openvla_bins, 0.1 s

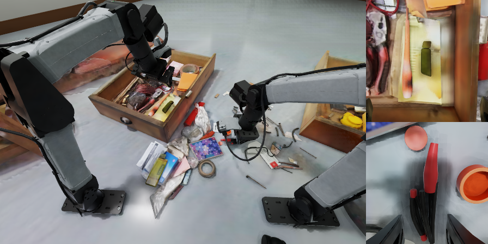R 223 64 601, -3 62 78, -3 -78 62, 40. L -94 -155 563, 19 35 92, 89 33 -31, 97. Camera 555, -5 -61 -79

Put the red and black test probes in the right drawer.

128 129 130 128 128 128 105 128 128 128 128 128 128 254
